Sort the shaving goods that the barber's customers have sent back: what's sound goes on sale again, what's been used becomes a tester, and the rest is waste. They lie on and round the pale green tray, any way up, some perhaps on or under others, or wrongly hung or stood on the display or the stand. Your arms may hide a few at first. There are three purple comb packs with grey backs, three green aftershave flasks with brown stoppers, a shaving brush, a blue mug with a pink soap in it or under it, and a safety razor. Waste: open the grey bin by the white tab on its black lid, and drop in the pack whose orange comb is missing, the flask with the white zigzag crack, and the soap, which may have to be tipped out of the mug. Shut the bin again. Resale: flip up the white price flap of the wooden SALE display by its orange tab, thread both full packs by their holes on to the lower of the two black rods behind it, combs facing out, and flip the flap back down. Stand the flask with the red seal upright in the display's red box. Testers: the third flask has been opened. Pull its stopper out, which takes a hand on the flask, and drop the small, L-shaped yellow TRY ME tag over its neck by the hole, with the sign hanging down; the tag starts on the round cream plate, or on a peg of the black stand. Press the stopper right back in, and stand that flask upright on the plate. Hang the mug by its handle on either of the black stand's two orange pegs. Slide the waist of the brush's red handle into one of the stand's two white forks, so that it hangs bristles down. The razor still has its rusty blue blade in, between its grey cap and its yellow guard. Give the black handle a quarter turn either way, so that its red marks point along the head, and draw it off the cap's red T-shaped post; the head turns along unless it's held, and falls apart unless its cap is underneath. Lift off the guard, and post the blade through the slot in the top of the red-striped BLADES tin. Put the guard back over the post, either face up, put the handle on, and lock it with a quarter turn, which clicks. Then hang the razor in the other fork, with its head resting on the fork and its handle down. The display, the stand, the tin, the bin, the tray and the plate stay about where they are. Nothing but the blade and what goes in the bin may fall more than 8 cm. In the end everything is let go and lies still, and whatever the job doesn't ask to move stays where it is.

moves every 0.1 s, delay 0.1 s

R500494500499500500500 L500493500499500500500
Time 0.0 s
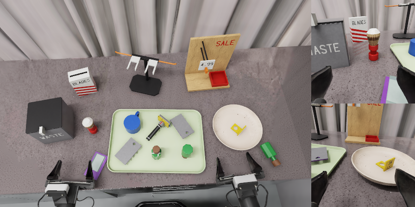C563 R565696297488516598599491514100 L423697294498513599600507501100

R499488500497500500500 L500486500497500500500
R498473499497499500500 L501470500496500499500
R497455499498499501500 L502453500497500499500
R495437501497498501500 L505440501495502498500
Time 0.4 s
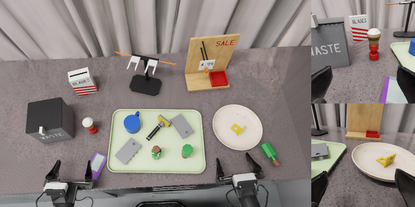C563 R564695297488521597599492514100 L423693293498517599600507501100

R493430502496498501500 L508435503493504498500
R489434504491496501500 L515443506488507498500
R486441506488494500500 L520453508484509498500
R481458506485491499500 L526470507482512500500
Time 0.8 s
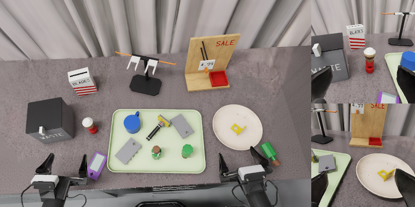C563 R562678298484530594598494518100 L425675294502526597600505496100

R478471505484489498500 L531482505482515500500
R476483503484488497500 L534492501482517501500
R475488501484487496500 L535497499482517502500
R474491499484487496500 L535499496482517503500
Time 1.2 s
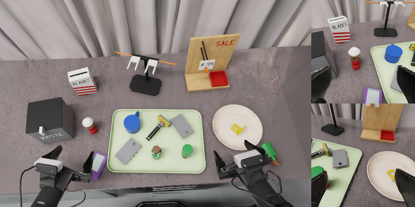C563 R554672299474551582594496533100 L436671296518548586598503478100

R473492498484487495500 L536500495482517504500
R475494496486488495500 L534501492484517504500
R480494496488491495500 L528502491486514504500
R485494497491493495500 L522502491489512504500
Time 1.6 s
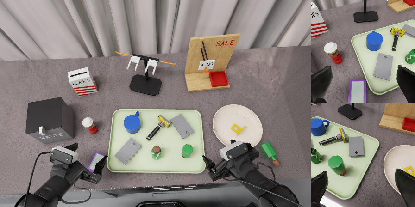C563 R545673297466566567588498547100 L445672295529562573592501462100

R492492499495496497500 L516499493493508502500
R494491499497497498500 L513498493495507501500
R494490499498497498500 L513497493495506501500
R493490498498496498500 L512498493495506502500
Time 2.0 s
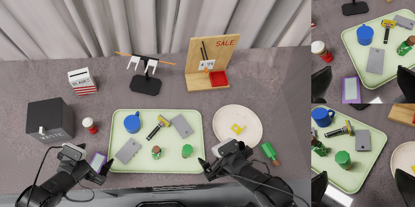C563 R541675296465573559585499552100 L451674293533569564588501453100

R494491498498496498500 L512498493496506501500
R495491499498497498500 L509498494496505501500
R495491498498497498500 L509498495496504501500
R494491498498496499500 L510497494496505502500
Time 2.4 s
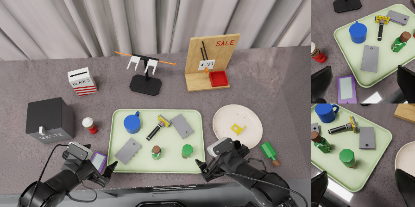C563 R539675295465576555583499555100 L453674293535572560586501449100

R496490498 L508497494497504501500
R498489499 L503497495
R500489499 L501496497
R501489499 L500496497
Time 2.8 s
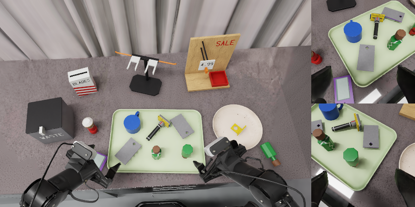C563 R538676295464577552582500558100 L456675292537573557584500445100

R501489500 L500496497
R501489500 L500496497
R501491500 L500497498
R501495500 L500498499
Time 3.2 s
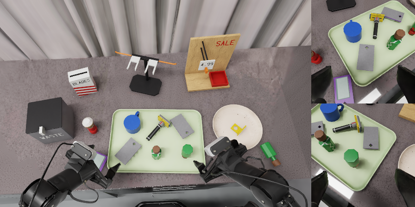C563 R538674295463577552581499558100 L456674291537574556584500445100

R501498500
hold
hold
hold
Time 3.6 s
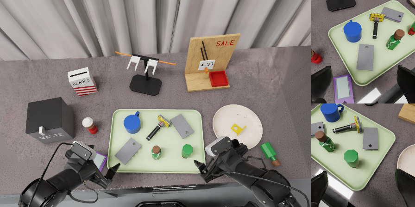C563 R538673295464577553581499558100 L456674291537574556584500445100

R499496509504501501500 L497500502501499499500
R498493517508503503500 L493500505503499498500
R497490525512503505500 L491500506505499498500
R498490529514504505500 L491500506507499497500
R500493530514505505500 L487500508508496497500
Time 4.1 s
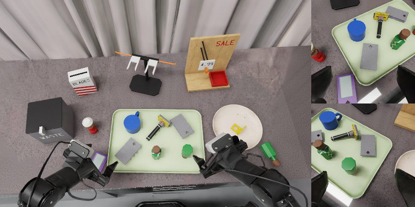C563 R537671299462572559583498556100 L453675293535574557585501447100

R500494530513505505500 L482499510509493496500
R501494532514505504500 L479500511509491496500
R502494532514505504500 L478500511510491496500
R502493532515505505460 L479500511510491496460
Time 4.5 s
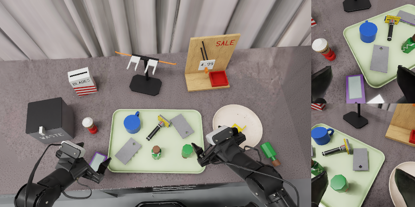C563 R537670309463562569586496550100 L446676296531570565589502455100

R503491531515505505460 L480499511510491496460
R503490531515505505460 L481499511510490496460
R503489531516505505466 L481499511510490496460
R503489530516505506478 L481499511510490496460
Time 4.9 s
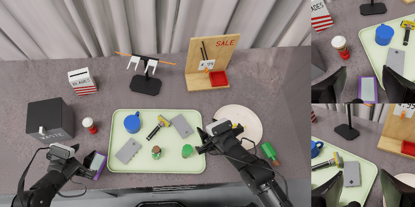C563 R538671319465553577589493544046 L437678299523564573594505466046

R504487529516505506492 L480499511510490497462
R505485529517505506500 L481498511511490497478
R505485529517505506500 L480498511511489496500
R505484529517505506500 L480498510511489495500
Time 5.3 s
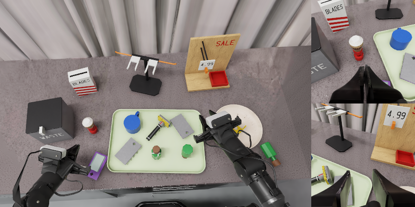C563 R539671330468540586592493538032 L428680302513557581598507480000

R506484528517504506500 L479498510511490495500
R506483527518504506500 L479498510511490496500
R506482526518504507500 L481498509511491496500
R507481525518504506500 L481499508511491495500
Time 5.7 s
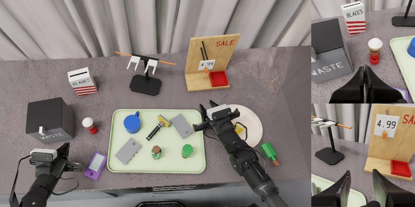C563 R541672340471529591595493532032 L419680304502549587599509493000

R508480525518504506500 L478499508511490495500
R509479524518504507500 L477499509512490495500
R509478523519504507500 L477499509512490494500
R508480521517503507500 L478501508510491493500
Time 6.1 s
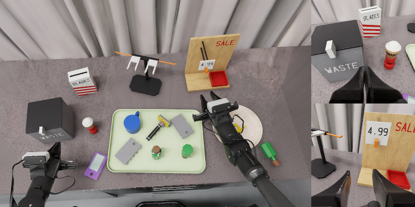C563 R543673349475519595596494527032 L411681305492543590599509505000

R507480517515503506500 L481502506508493492500
R506479513513502505500 L486502505507495492500
R505476510513501505500 L491501504507496492500
R504474507513501504500 L496500504507498493500
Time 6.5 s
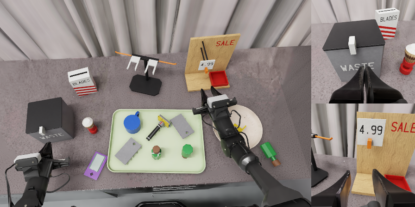C563 R545676357478512597597495523032 L402683305482539590598508516000

R503474505512501504500 L498499505507499493500
R501473503512500503500 L499498505507499493500
R502472503512501503500 L500498505507499493500
R503472502512501503500 L500498505507499493500
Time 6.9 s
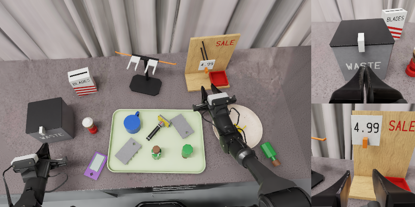C563 R545678360479510597598496522032 L399685305479538590598505520000

R503471501512501503500 L501497505506500493500
R502470498511500503500 L504496505506501494500
R501468496511500503500 L507494505506502494500
R501467495510500503500 L508494505506503495500
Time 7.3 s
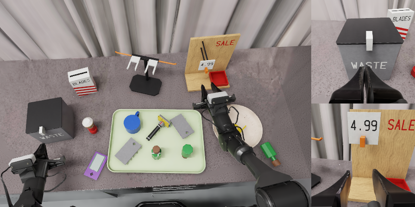C563 R546679362480508598598496521032 L396686305476537590597505524000

R500468494510500503500 L509494505506503494500
R500468494510500503500 L510494505506503494500
R500469494510499502500 L511494504506503495500
R500472494509499502500 L509496503504503496500
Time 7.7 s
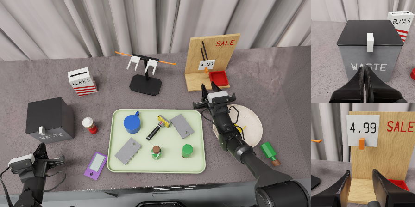C563 R546677363480506598598497520032 L396685305477535591597502524000

R500478495507500502500 L506497502502502498500
R499488497504499500500 L503498501
R499496498
hold
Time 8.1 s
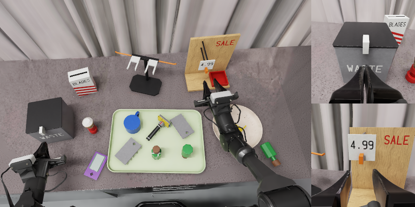C563 R546670362480499598598498520032 L398685306479534592597499522000

hold
hold
hold
R500499503500500500495
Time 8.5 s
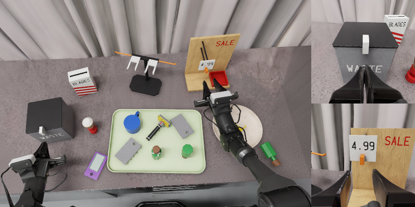C563 R546670362479499598598497521032 L398685306479534592597499522000

R500495506500500500495
R499495513500500500495
R498498518499500500495
R497504519498501500495
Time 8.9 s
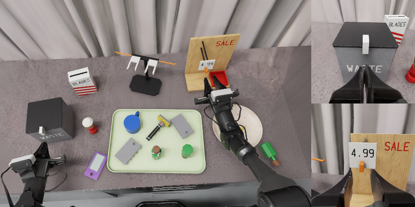C563 R546666364479495598598497521024 L398685306479534592597499522000

R497509517497501500500
R498509515497500499500
R497508513497500499500
R498507510497500500500
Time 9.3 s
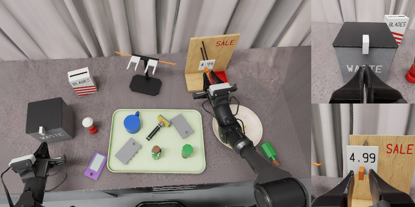C563 R545667368479496598598497521021 L398685306479534592597499522000

R498507509
R498507510
R498506511
R498506508
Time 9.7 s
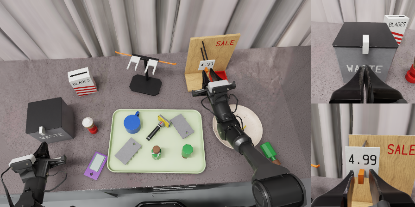C563 R545667371479496598598497521021 L398685306479534592597499522000

R499506505
R499506503
R499506502498500500495
R499506502498500500495
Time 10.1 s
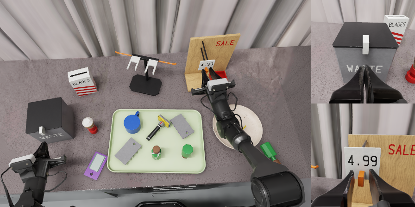C563 R544667372479496598598497521020 L398685306479534592597499522000

R499506502498500500495
R499505502498500500495
R499503501499500500495
R499501500499500500495
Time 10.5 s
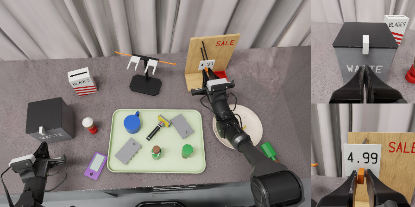C563 R544668373479498598598497521012 L398685306479534592597499522000

R500500500500500500495
R500500500500500500495
R500500500500501500495
R500500500500501500495
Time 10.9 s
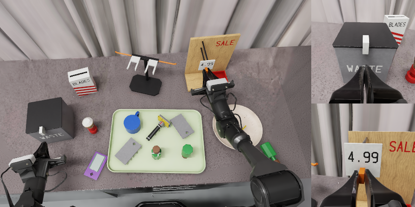C563 R544668373479498598598498521009 L398685306479534592597499522000

R500500500500500499509
hold
hold
hold
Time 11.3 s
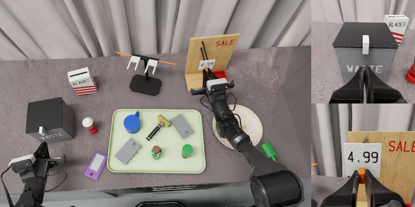C563 R544668373480498598598498520009 L398685306479534592597499522000

hold
R500503499495500499500 L499499503501500500509
R501506498491500498500 L497499507
R501510496487500498500 L495499510
R501513495485501497500 L491501511500497500500
R501513493481501496500 L493505514499498499500
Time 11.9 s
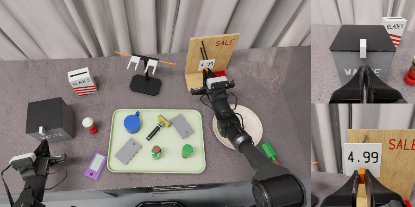C563 R544668372480507598598498521009 L398684309481532593598499521000

R500512491477500495500 L496507517498500498500
R499511489474500495500 L497503514497500497500
R500511488473500495500 L498498511497500498500
R499512488473500495500 L498491505497499498500
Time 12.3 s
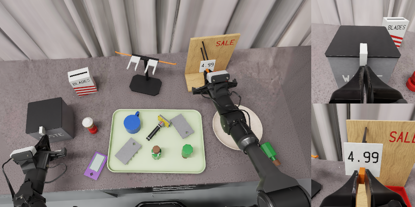C563 R545668370481526595598498520009 L397684313482533592598497520000

R499512488473500495500 L498488501496499499500
R499510488473500495500 L496479502495498499500
R499508488474499494500 L494471504495498500500
R499505491477499495500 L493465509495498500500
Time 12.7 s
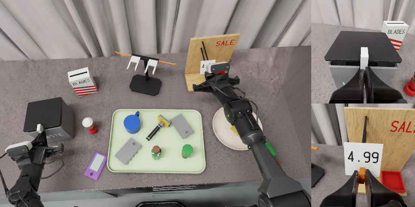C563 R545667367484553583598499520009 L397677315482537591598496521000

R498502494481499496500 L492464513495497501500
R498503496487499497500 L493476510496497501500
R497500495492498498500 L489476513497496502500
R497496494496498498500 L487473518497496502500
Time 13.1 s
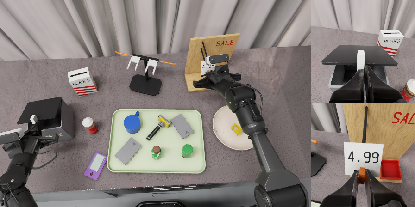C563 R545666366486565575598499520009 L397668318485541590598495519000

R497496495497498498500 L487475515499496503500
R497492494 L486474519500495503500
R498488493 L485472524500495504500
R498488493 L485476520501495504500
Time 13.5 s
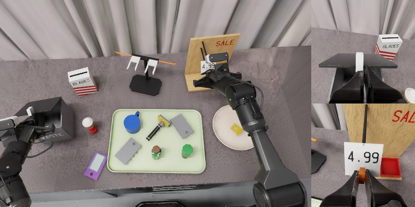C563 R545665365486568572598498520009 L397661324486545588598495518000

R497485495 L484477524501495504500
R496482496 L484477530500495505500
R497484497 L485481524501495505500
R497482499 L484484527501496504500
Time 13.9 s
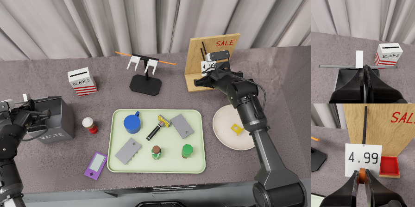C563 R546662364487569571598498520009 L395655334486549586598495519000

R497481501 L484483531502496505500
R497482501 L485478527504496506500
R497480502503499500500 L485477525505495506500
R497481504503499501500 L486478523506496507500
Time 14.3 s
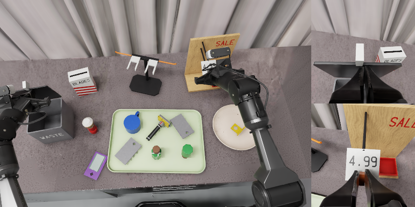C563 R546659364487569571598497520009 L393656341488553584598494519000

R497485503 L486478520506496507500
R497487504 L486478517507496507500
R497489504 L487477515507496507500
R498490504 L488476513508496507500
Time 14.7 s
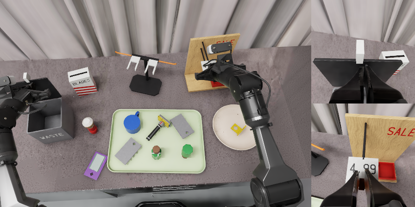C563 R545655366487568572598497521008 L392656348488556582598493519000

R498494502 L488476508508496508500
R498498501 L489475507508496508500
R499501501 L489475507509496508500
R499501502498500501500 L489475509509496508500
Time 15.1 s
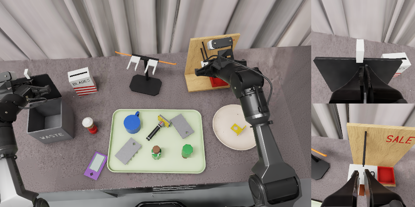C563 R545651368486566574598497521008 L391657351488557581598493519000

R499500502 L489474509509496508500
R499500502 L488473508510496508500
L489473505510496508500
R499503499 L489473502510496508500
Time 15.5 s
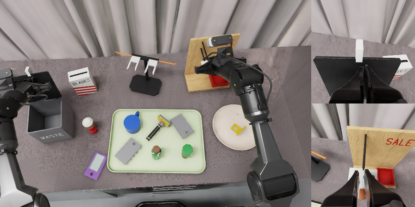C563 R545650369486566574598497521008 L391657354488558581598493519000

R499503498 L489472501510496508500
R499503498 L489471501510496508500
R499502498499500501518 L489471500510496508500
R500502499500500500518 L490472500510496508500
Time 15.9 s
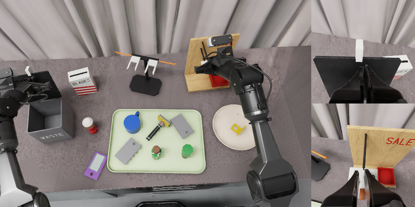C563 R544650369486567573598497521012 L391657354488557581598494519000

R500501499500500500509 L491474500510497507500
L493476501509498505500
L495482501507498504500
L496489501504499503500
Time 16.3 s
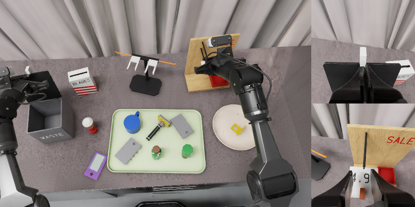C563 R544651369486567573598497521025 L389653354484552584598497521000

L497494500
L499498500
R500498500
R500497500
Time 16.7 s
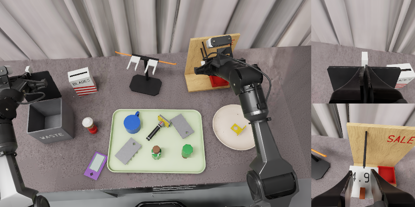C563 R544652369486567573598497521025 L388651354482550585598499521000

R500498500
R500498500
hold
hold
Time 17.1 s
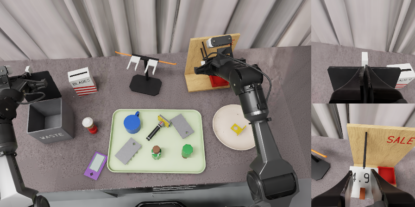C563 R544651369486567573598497521025 L388651354482550585598499521000

hold
R501491492 L501497493500500500490
R503482484502500500500 L503494485499500500500
R504474476507500501500 L504491479
R504470473511499502500 L503491476
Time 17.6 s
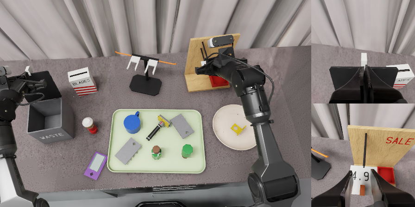C563 R545648366486565574598497521025 L389648352482548586598500521000

R505489474515499503474 L502498483
R506509477516499504474 L501503491
R506523484516500503488 L501507497
R505527491515500503500 L501507499
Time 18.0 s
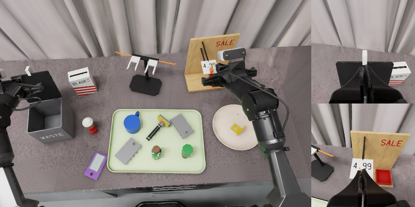C563 R548645355482550585598498521000 L389644347481548586598500522000

R503524497514500503500 L501507499
R503522499514501503500 L501507499
R501519502513501503500 L501506500
R500518504511501502500 L500505500
